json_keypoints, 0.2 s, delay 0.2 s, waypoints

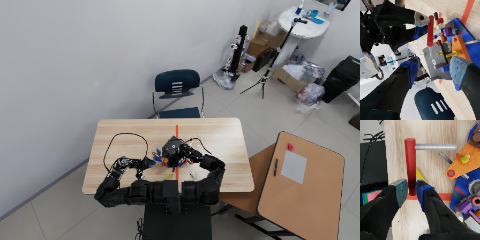R 222 54 163, -20 52 -83, 96 -5 -27, 9. L 220 142 199, 13 -87 -48, -8 47 -88, 37. Camera -172 -30 1359, 53 0 -85, -1 -100 -1
{"right": {"points": [246.5, -8.4, 262.6, 208.4, 54.7, 166.8, 236.3, 53.1, 159.1]}, "left": {"points": [204.2, 246.3, 256.4, 217.4, 155.8, 173.7, 222.2, 128.9, 223.4]}}

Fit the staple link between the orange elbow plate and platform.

{"right": {"points": [246.9, -8.6, 263.1, 213.6, 54.0, 165.8, 232.8, 52.9, 160.6]}, "left": {"points": [210.4, 229.9, 253.9, 222.6, 140.6, 169.6, 223.5, 111.9, 220.0]}}
